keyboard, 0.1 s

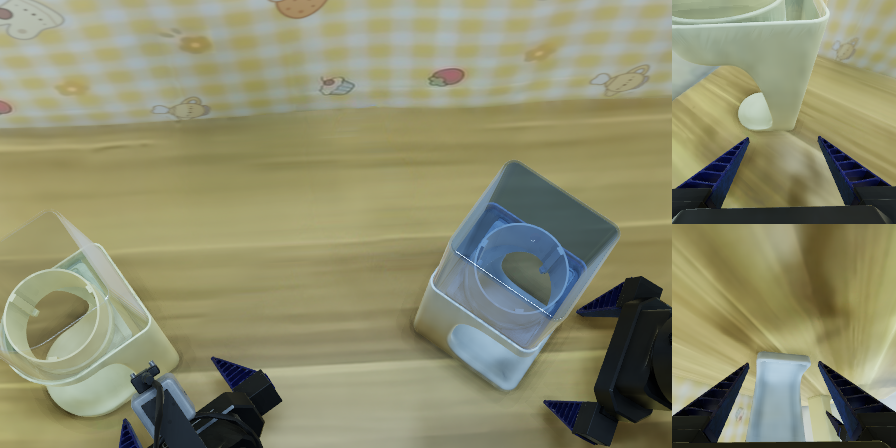R 245 980 166, -37 92 16, -40 0 -92, 102. L -162 948 125, -46 62 63, 81 0 59, 103. Camera 1022, 0 95 30, 100 0 0

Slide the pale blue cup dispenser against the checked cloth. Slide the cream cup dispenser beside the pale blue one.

R> a5 f4 w2 x1 L> a1 f1 w1 j1
